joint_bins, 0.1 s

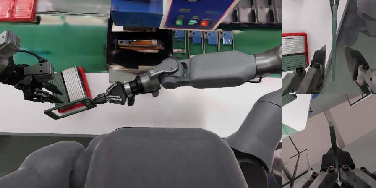R joints -149 -55 93 121 -88 -10 24, 190 199 244, -34 93 -10, -90 -29 32, 7. L joints 48 70 -9 -120 -86 5 83, 192 281 322, -21 -35 -91, -90 -29 31, 29. Camera 110 24 880, 18 0 -98, 2 -100 0

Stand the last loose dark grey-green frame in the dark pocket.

128 128 128 128 128 128 128 0 128 126 132 121 131 127 120 78
